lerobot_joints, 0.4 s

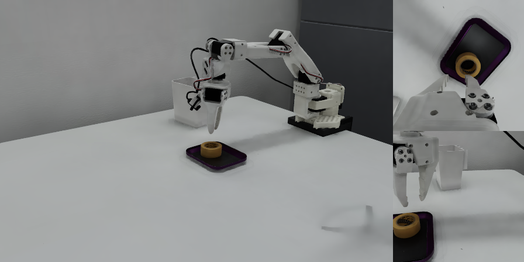R joints 4 42 -47 90 44, 276 -20 56, 6 -1 -100, 80 60 4, 23. Camera 738 603 340, -52 -77 -35, -83 56 0
{"j1.pos": 4.3, "j2.pos": 42.5, "j3.pos": -47.1, "j4.pos": 89.7, "j5.pos": 43.8, "grip.pos": 20}

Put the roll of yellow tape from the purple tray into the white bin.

{"j1.pos": 4.1, "j2.pos": 48.4, "j3.pos": -46.4, "j4.pos": 86.2, "j5.pos": 44.5, "grip.pos": 21}
